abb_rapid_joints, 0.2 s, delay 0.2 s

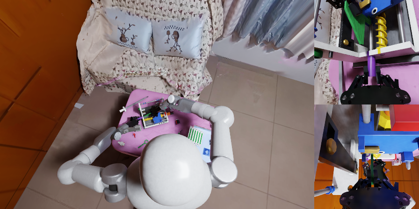R joints 76 15 -113 -60 -124 0 -44, 435 79 109, -14 70 -70, -98 -20 0, 4. L joints -29 61 77 -90 -2 -9 0, 424 179 47, 59 -61 -53, -75 -15 -65, 16. Camera 46 33 1262, 37 -1 -93, -7 -100 -2
T_ROB_R: MoveAbsJ [75.6,14.6,-113.5,-59.9,-124.2,0.4,-44.5], vmax, fine, tool0;
T_ROB_R: g_MoveTo 4.5;
T_ROB_L: MoveAbsJ [-29.3,60.9,76.9,-89.9,-1.7,-9.3,-0.2], vmax, fine, tool0;
T_ROB_L: g_MoveTo 15.8;

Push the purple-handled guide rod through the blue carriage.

T_ROB_R: MoveAbsJ [75.7,14.6,-113.5,-60.1,-124.2,0.0,-44.5], vmax, fine, tool0;
T_ROB_R: g_MoveTo 16.5;
T_ROB_L: MoveAbsJ [-29.1,60.9,76.8,-89.9,-1.6,-9.3,-0.1], vmax, fine, tool0;
T_ROB_L: g_MoveTo 0.0;
